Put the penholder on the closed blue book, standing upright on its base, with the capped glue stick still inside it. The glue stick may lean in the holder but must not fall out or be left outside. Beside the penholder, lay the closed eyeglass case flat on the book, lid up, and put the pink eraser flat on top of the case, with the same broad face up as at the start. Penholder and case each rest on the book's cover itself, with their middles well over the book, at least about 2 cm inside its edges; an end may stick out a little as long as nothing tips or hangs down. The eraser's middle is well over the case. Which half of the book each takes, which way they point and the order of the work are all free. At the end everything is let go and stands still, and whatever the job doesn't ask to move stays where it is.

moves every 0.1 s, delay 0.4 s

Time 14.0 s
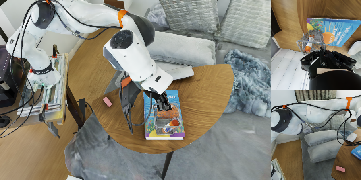C555 R534659339548587491500510599004e417622427

R502502501
R502502501
R502502501
R501502500
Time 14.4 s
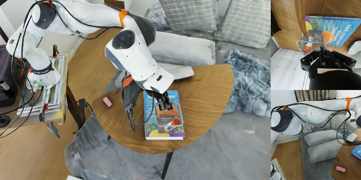C555 R536660340548587491499510599004e417622427

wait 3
R499501500500500500529
R499499500500500500529
R498499499500500500527
R497495498500500500519
R492485498500500500510
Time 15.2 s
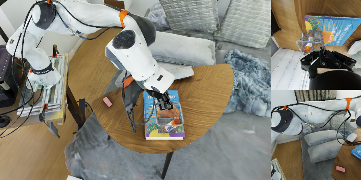C555 R536660340549587491499511599005e418623427

R488477499
R486467512
R483459525500498501500
R488465539501497502500
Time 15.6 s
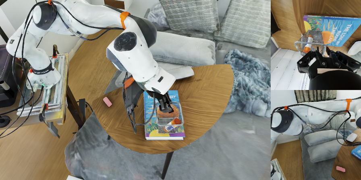C555 R536662341548587492499510599033e418623427

R491476548501496504500
R494488552502496505500
R496496552502496506500
R496499550502496507500
